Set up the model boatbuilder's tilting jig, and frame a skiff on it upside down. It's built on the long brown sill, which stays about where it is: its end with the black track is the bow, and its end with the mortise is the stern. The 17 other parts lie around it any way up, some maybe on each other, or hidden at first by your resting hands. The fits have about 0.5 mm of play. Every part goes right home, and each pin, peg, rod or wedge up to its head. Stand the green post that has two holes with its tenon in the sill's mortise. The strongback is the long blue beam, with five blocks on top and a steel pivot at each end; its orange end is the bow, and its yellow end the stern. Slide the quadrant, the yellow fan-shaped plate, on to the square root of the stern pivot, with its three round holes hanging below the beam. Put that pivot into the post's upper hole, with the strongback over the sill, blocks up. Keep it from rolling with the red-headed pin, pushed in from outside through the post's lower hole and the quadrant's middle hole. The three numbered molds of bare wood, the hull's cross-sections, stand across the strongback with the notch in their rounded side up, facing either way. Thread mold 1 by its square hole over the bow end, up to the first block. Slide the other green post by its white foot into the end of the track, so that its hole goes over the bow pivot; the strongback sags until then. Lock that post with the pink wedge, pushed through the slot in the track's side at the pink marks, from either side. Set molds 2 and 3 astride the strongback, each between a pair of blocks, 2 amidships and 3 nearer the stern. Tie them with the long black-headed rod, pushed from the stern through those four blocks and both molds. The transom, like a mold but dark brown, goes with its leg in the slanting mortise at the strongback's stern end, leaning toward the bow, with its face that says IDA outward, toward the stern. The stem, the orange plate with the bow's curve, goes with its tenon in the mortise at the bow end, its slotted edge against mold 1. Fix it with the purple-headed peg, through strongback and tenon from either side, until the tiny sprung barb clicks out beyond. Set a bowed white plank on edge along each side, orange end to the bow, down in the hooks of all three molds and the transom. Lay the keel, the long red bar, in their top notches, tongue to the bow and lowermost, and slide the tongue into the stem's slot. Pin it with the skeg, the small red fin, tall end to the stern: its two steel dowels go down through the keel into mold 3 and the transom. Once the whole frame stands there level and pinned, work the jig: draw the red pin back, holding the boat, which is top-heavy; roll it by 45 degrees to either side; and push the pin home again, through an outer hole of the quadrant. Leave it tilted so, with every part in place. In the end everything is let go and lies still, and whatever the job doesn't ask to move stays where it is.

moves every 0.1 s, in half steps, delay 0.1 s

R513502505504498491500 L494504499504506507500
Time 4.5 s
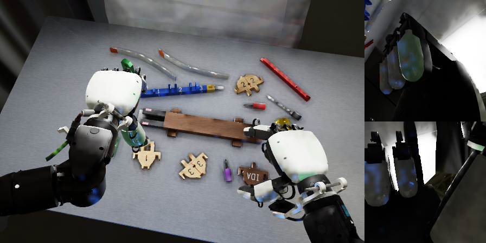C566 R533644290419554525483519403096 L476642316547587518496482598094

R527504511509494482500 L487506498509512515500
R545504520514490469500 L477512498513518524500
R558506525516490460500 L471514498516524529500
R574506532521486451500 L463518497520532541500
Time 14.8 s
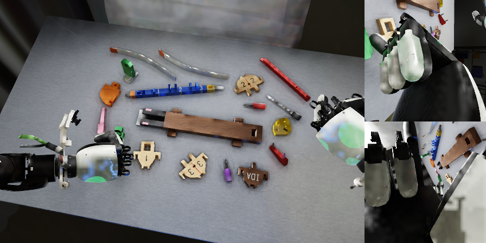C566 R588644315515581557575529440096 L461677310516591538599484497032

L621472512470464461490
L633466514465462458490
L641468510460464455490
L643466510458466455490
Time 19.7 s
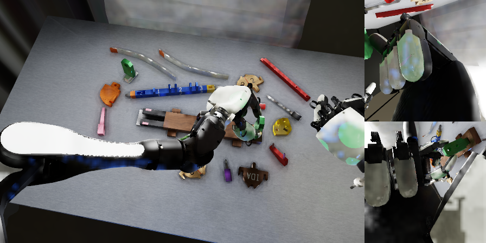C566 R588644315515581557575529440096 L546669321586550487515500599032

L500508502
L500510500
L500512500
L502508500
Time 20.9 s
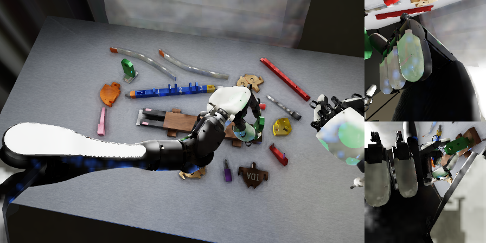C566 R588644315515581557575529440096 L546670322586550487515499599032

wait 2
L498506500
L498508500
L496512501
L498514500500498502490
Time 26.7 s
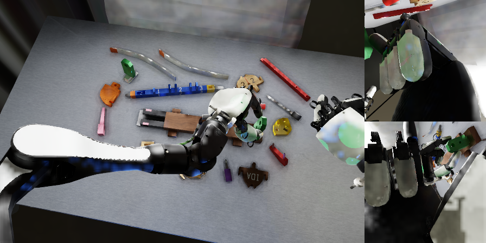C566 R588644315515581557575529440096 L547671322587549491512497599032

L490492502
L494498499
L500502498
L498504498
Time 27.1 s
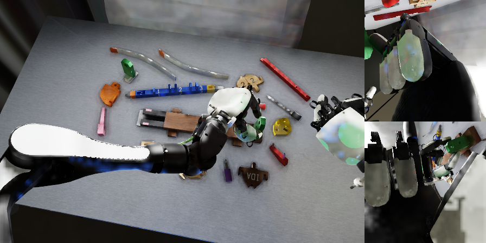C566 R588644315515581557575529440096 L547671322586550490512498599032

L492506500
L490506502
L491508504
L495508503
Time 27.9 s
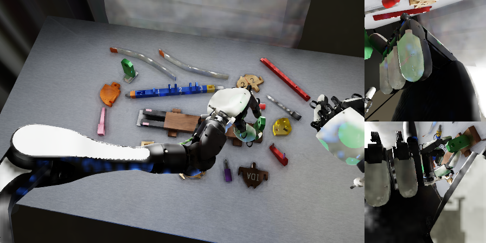C566 R588644315515581557575529440096 L547672323587549491512497599032

L488516500
L490518500
L494518499
L494518499
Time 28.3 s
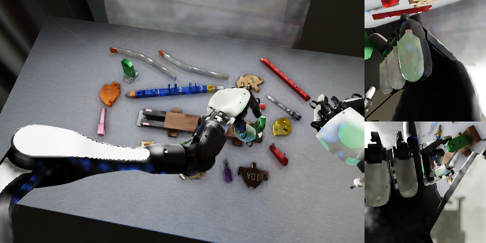C566 R588644315515581557575529440096 L547672323587548491512497599032

L493518497
L491518498
L491518498
L491518498
L491518498
L491518498
L491518498
L491518498
L491518498
L491518498
L491518498
L491518498
L491512498
L492508500
L492504500
L492500500
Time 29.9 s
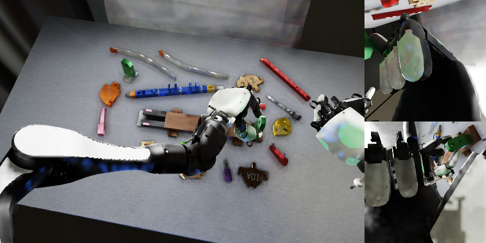C566 R588644315515581557575529440096 L547672323587549491512497599032

L492496500
L494494499
L499498496
L501502496
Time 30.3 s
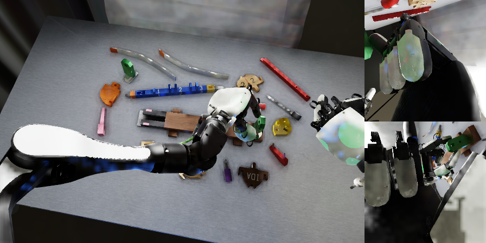C566 R588644315515581557575529440096 L547672323586550491512498599032

L497504496
L491504498
L490506500
L490508502
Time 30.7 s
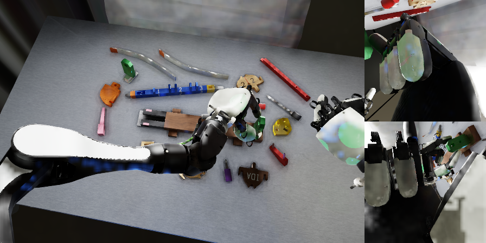C566 R588644315515581557575529440096 L547672323587549491512497599032

L496508501
L502510500
L500510500
L500512498
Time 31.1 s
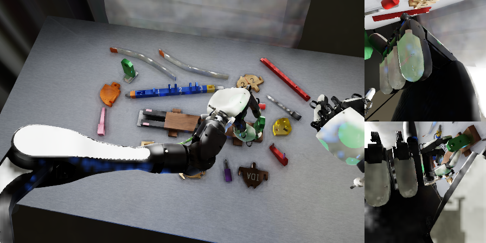C566 R588644315515581557575529440096 L547672323587549491512497599032

L494512499
L488514500
L491516498
L494518499
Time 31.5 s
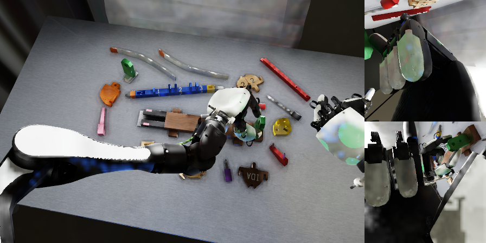C566 R588644315515581557575529440096 L547673323587548491512497599032

L495518497
L493516497
L493516497
L493516497
L493516497
L493516497
L493516497
L493516497
L493516497
L493516495
L493516497
L493516497
L493516497
L493516497499500504516
L493516497499500504516
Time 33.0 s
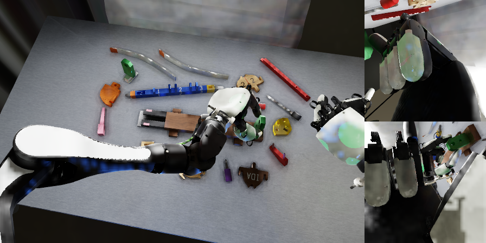C566 R588644315515581557575529440096 L547673323587549492511497599033

L493516495499500504513
L495508497498500502508
L504492499500500498506
L504490501502500498505
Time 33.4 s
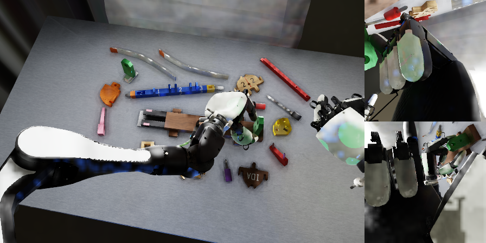C566 R588644315515581557575529440096 L546676323586551491511498599038

L502492502502500500505
L500496502
hold
hold
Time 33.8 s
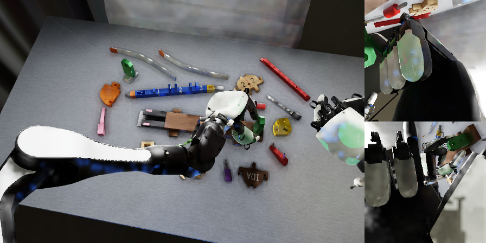C566 R588644315515581557575529440096 L546676323586551491512498599039

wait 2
R486502503498498502491 L490482502
R475506505497498505491 L482466504
R459510508495494507480 L459452510503502505508
R445514511494492509484 L436446517507502513508
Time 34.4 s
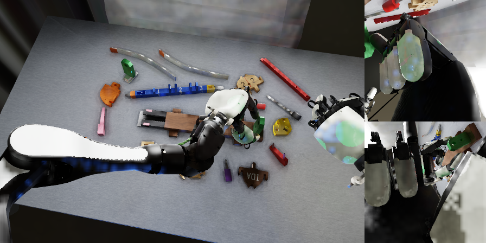C566 R583645317512583555575529441082 L542670322584554489514497599041

R434516515492490510470 L404448528511500522516
R424518519490490510477 L382452534514500530515
R418518520489490508465 L366462535515500532520
R416520521489490508474 L360468536515498532516
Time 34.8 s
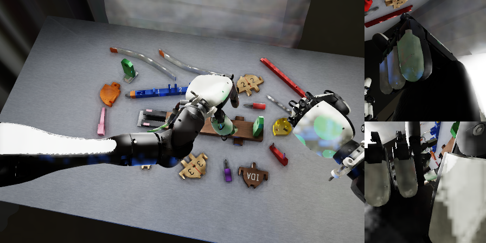C566 R570649320503587549577529443043 L521662327570571494518491598054

R420522518490490510466 L356478535515496532520
R422522518488490511477 L356482533515496532516
R430522518489492506475 L355486531513496534520
R438520518491494504484 L355488531513496534516
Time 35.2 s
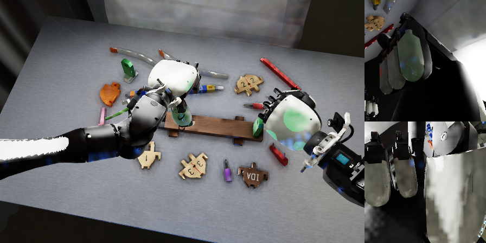C566 R557653323496590543578530445008 L498659332553585501520486597068

R442528514489496506494 L355488529513496532520
R442536514487496505500 L353490528513496534516
R463540507491496504500 L356490525511496535516
R482536504 L362490524511496535512
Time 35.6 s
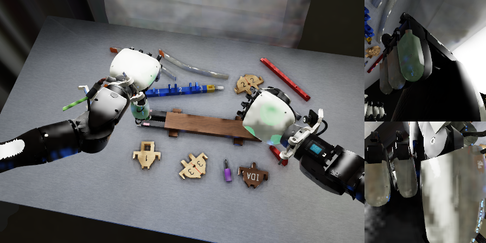C566 R547659325492593536579528445000 L472657337532594509524483596084

R498522500 L378492520508496529509
R502512500 L389494516507496527506
L405494515507496523505
L417494513504496522505
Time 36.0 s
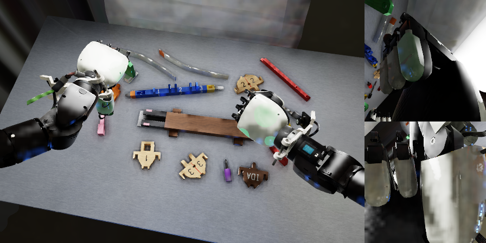C566 R547662325492593536579528445000 L452655340514598515526481595088

L435496509504498518500
L450496506503498514500
L470500502500498508500
L486500501
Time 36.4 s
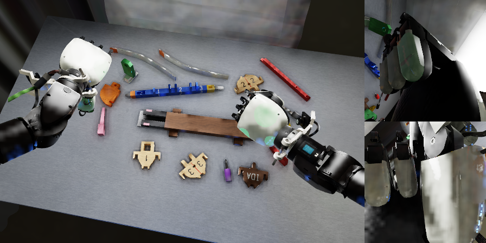C566 R547662325492593536579528445000 L443654342505598517526482595088

L494502501
L494500501
L494500501
L494500501
L494500501
hold
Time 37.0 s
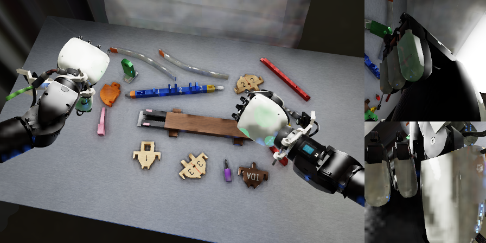C566 R547662325491593536579528445000 L443654342505598517526483595088

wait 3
R500502500
R498506500
R498508500
R498508498
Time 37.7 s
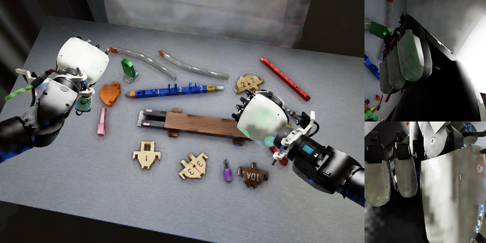C566 R547663325492593536579528445000 L442654342504598517526483595088

R500510498
R500512500
R500512500
R500510500
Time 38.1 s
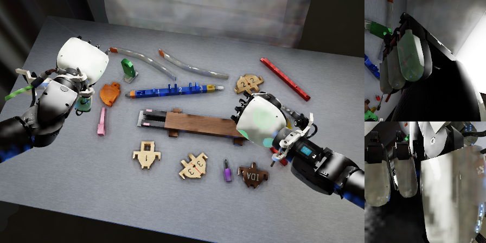C566 R547665325492593536579528445000 L442654342504598517526483595088

R500510500
R500512500
R500508500
R500506498
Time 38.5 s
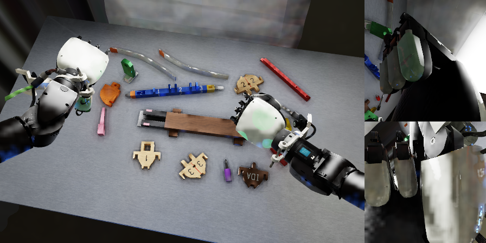C566 R546666325491593537579529446000 L442654342504598517526483595088

R500504498
R502506498
R502506498
R502506498
R502504498
R502504498
R502504498
R502504498
R502504498
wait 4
R500482498 L502504498502504502500
R500462498 L503506495503508504500
R506446501497506505514 L500510490504514507496
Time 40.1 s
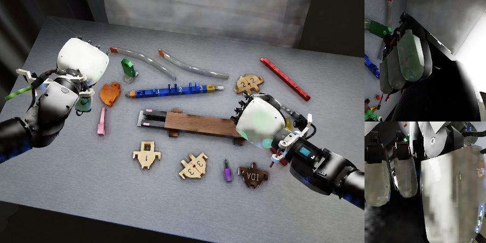C566 R547666324492594533579526444000 L442655342504598518529482594089

R512430508498512513509 L503514485504518507500
R528432509496522521525 L500518482505524513491
R546446503489530529523 L500518480505528515492
R561460498486536531538 L498518478505530515487
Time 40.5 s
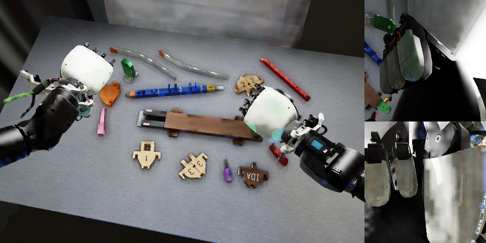C566 R554658322483596523563529428018 L444658338502598521547481586082

R569466498487538529532 L496518478505532515490
R576474495487540529540 L494518479504536518485
R580478494487540529534 L494520479503538516489
R580480494487540527540 L492518479503540516484
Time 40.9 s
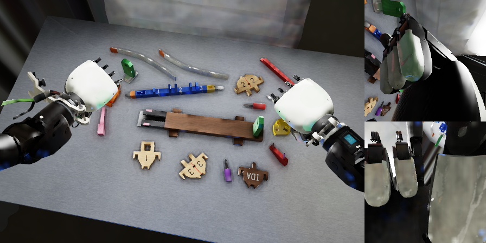C566 R565656320470594516539528412051 L445662333500598521566484574067

R582482494488538523534 L490518480503544516488
R576484495492536522531 L491520477501552514482
R575484495494536522522 L491524475499556515487
R566486495496532519514 L491528475497560515486
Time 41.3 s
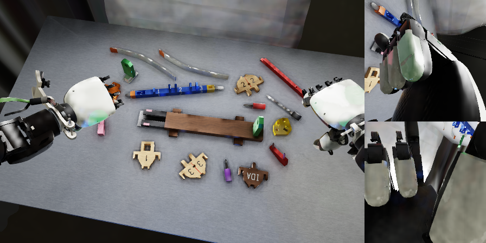C566 R579656316458590514510520403084 L444666328499598521588491547047

R560486496497528517509 L495532475494560511491
R547486501498522513506 L494534481496556509495
R539486502502518508505 L495538485497550507500
R520484506505510505500 L498544492497536505500
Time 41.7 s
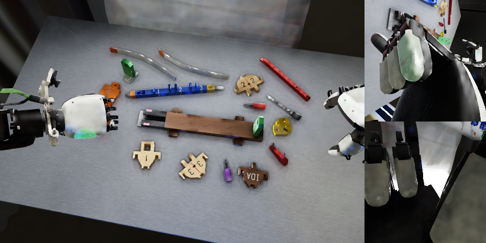C566 R589656314452586516492514401089 L442672324499598518600500509040

R508486509506504501500 L502550498498522500500
R502486512506500499500 L506548501498510498500
R500486512506500501500 L506544499
R500484512508500500500 L507528496
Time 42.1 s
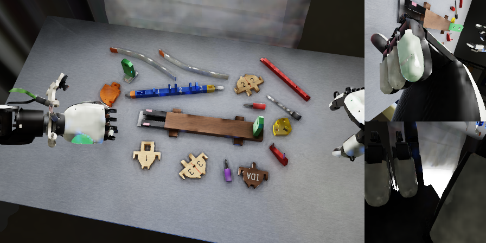C566 R590657313451586516490513401089 L442680324499599517600501500040

R500484512508500498500 L505512497
R500488508 L505504497
R499492504
R500496502 L504502497
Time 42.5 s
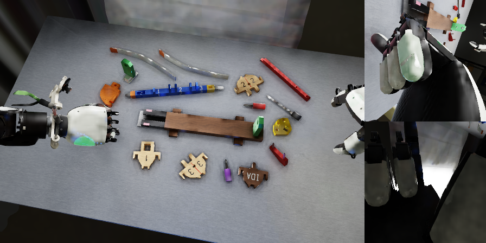C566 R590655315452586519490516402089 L442681323500599517600501500040

L504502497
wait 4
L500510502
L500522502502502500500
L500528500
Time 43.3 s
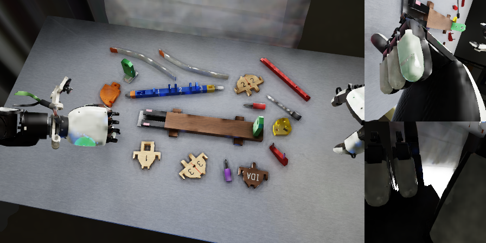C566 R590655315452586519490516402089 L443683324500598518600500499040

L500528498
L500520500
L500514500
L502510500
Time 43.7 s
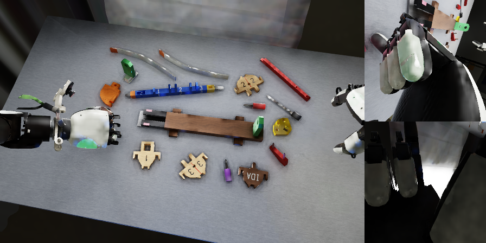C566 R590655315452586519490516402089 L443686324501598518600499498040

L502512500
L502512498
L502512498
L502512498
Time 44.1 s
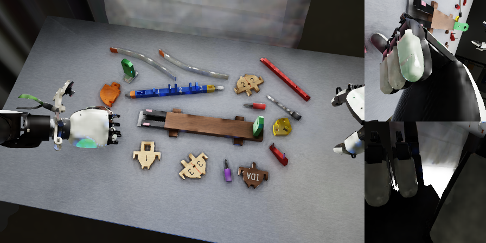C566 R590655315452586519490516402089 L443686324502598518600499498040

L502512498
L501512496
L501510496
L501510496
L500510498
L500510498
L502510498
L501512496
L502510498
L500510498
L500508498
L500504498
L500504498498500502462
L500504500498500502462
L504500497500500500478
L502498500500500500490
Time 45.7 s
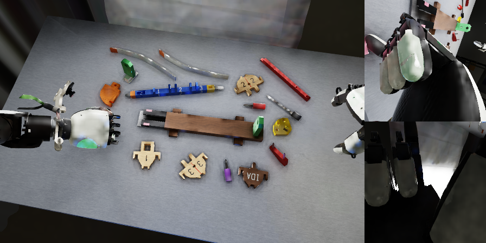C566 R590655315452586519490516402089 L442687324500598518600500498014

L500498498500500500490
L500496500500500500490
L500494500
L500492500
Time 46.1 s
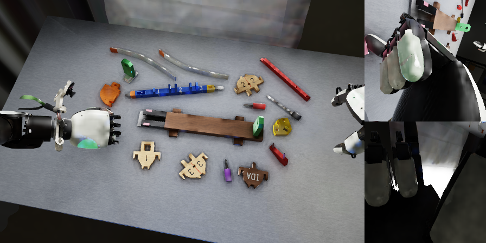C566 R590655315452586519490516402089 L443687324500598517600500498014

L500484500
L498476500
L497468505
L497464507
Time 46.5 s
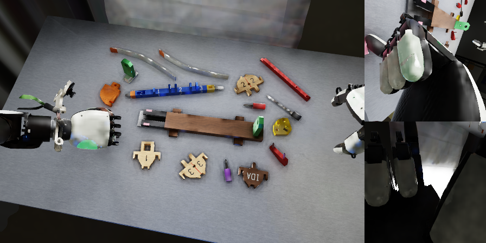C566 R590655315452586519490516402089 L443683323500599516600500498014

L497470507
L497478505
L497488505
L498492502
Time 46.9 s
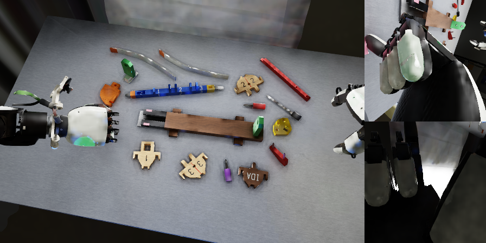C566 R590655315452586519490516402089 L443681323500599517600500498014

L499494504
L499496504
L499496504
L501496504
L498496502
L498498502
hold
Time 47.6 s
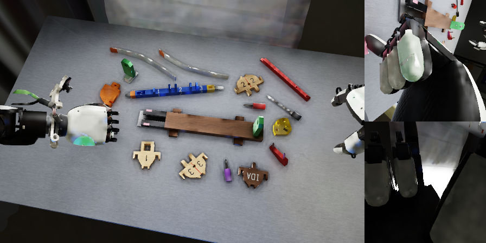C566 R590655315452586519490516402089 L443680323500598517600500498014

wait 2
L505494485498504500490
L511488471498508500490
L517478454498512498490
L521472443498514498490
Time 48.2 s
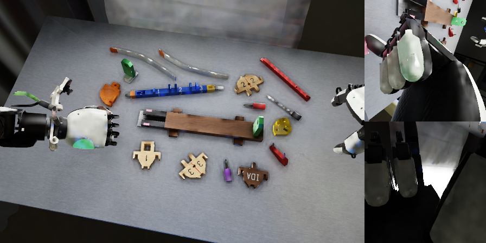C566 R590655315452586519490516402089 L444678319500599516600500494014

L523480432498516498490
L522488428498516500490
L516518448498510500490
L509540472
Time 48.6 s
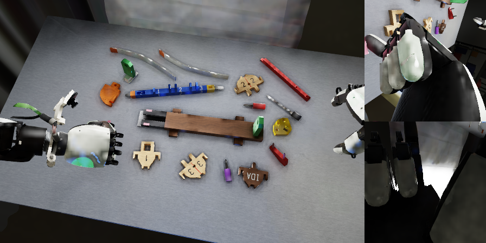C566 R590655315452586519490516402089 L449677307503599517599500484014

L502546487
L502542491
L501526496
L500512498
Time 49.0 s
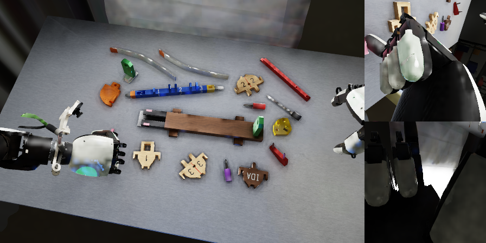C566 R590655315452586519490516402089 L449683306503599516599500484014

L500504498
hold
hold
L500506500498502502490
L500512498
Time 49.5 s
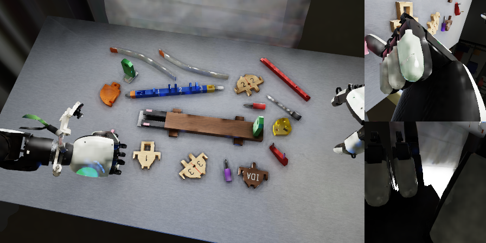C566 R590655315452586519490516402089 L449684306502599515599500484014

L502514500
L502514500
L500508500
L500504500
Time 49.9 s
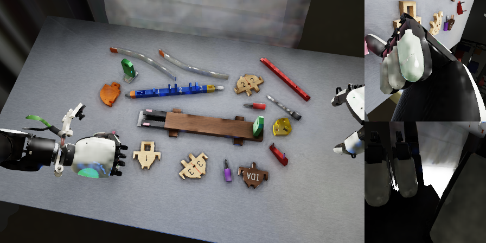C566 R590655315452586519490516402089 L449686306502599515599501483014

hold
hold
L500502500500500500516
L500500500500500500516
L500500500500500500513
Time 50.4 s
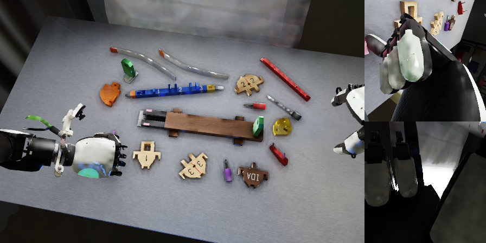C566 R590655315452586519490516402089 L449686306502599515599501483017

L500500500500500500508
L500500500500500500506
L500500500500500500505
L500500500500500500505
